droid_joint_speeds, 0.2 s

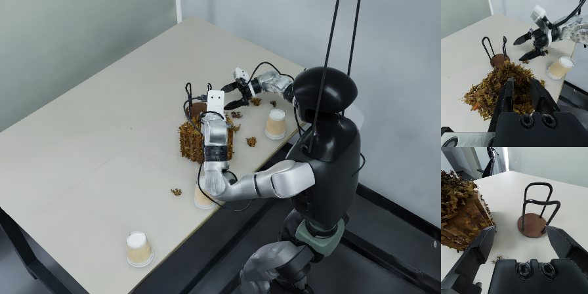R joints -55 -29 -1 50 10 13 58, 436 -132 99, 62 70 -37, 74 -67 -3, 82. L joints -64 35 -19 -8 -48 74 -17, 351 -3 174, 48 -70 -53, -82 -57 2, 24. Camera -321 786 1145, 44 -52 -73, -76 -65 0

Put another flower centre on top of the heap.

[0.00, 0.00, 0.00, 0.00, 0.00, 0.00, 0.00, 0.00, 0.13, -0.03, -0.04, -0.05, 0.04, -0.08, 0.05, 0.75]
